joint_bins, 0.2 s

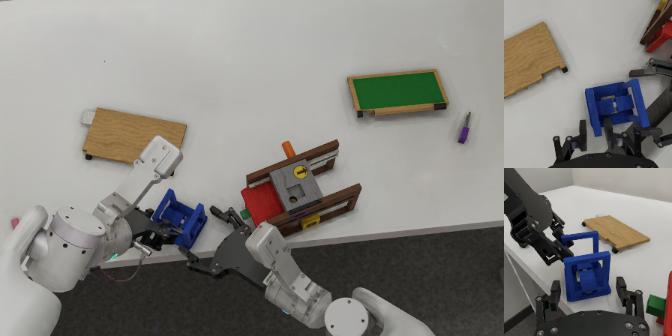R joints 30 3 -64 -42 34 -23 6, 524 124 30, 67 73 -16, 73 -68 -1, 70. L joints -51 43 70 -73 -49 43 -16, 544 194 54, 40 -31 -86, -66 -75 -3, 22. Camera 193 89 1060, 38 -5 -92, -12 -99 0

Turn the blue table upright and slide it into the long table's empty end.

125 134 128 119 127 130 126 255 128 132 127 123 127 130 128 81
